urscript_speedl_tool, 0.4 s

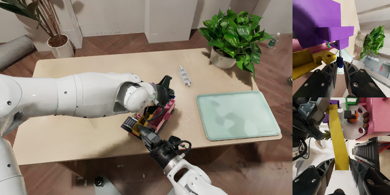R -25 654 269, -66 1 75, 0 100 -1, 33. L 99 616 394, 59 69 42, 42 -71 57, 12. Camera 816, 0 85 53, 100 0 0

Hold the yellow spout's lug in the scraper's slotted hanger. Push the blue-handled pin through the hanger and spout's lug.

speedl(in_tool([-0.003, 0.007, 0.024, 0.00, 0.00, 0.00]), a=5) # right
rq_move(255) # right
speedl(in_tool([0.000, -0.002, 0.001, 0.00, 0.00, 0.00]), a=5) # left
rq_move(255) # left
